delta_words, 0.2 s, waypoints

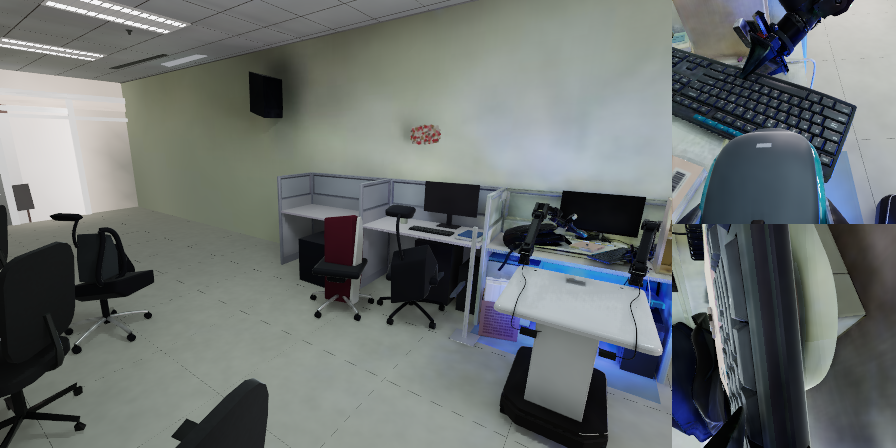R 2081 825 2328, -8 36 93, 7 93 -36, 20. L 1804 669 2461, 72 44 -54, -61 1 -80, 59. Camera 901, 0 24 97, 100 0 0

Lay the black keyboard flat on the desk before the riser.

R left 5 up 27 near 4 tipaway 12 tipleft 3 close 20 L right 0 tipaway 0 close 41
